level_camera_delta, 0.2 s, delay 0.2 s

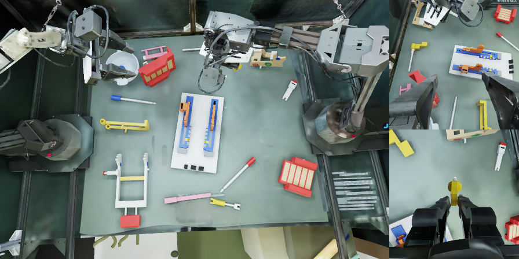R 121 705 394, 36 93 -2, 85 -33 -40, 9. L -167 563 328, 82 57 10, 13 -1 -99, 63. Camera 861, -1 97 26, 100 1 0

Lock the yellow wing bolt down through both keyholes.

R481523474470486520491 L500500500500500500501
